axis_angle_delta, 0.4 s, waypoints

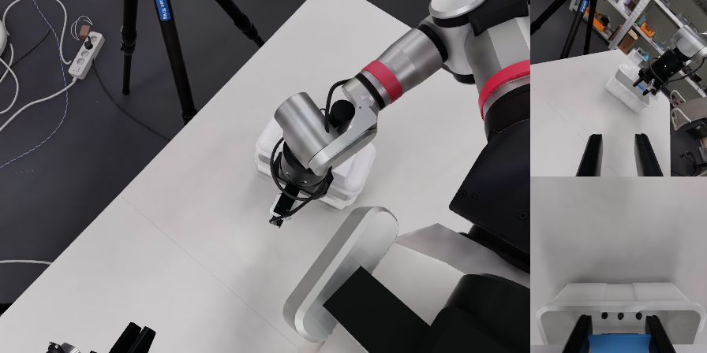R 244 -215 148, -1 2 -100, 98 19 0, 49. L 276 184 272, 27 -92 -30, -68 -40 61, 28. Camera 151 19 940, 19 -24 -95, -78 -62 0

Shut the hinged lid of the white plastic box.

right position: -0.1 0.6 -1.6; rotation: -0.98 -0.18 -0.04 5.3; gripper: 4.4
left position: 0.0 0.0 0.0; rotation: 0.88 0.05 -0.47 0.1; gripper: 2.8
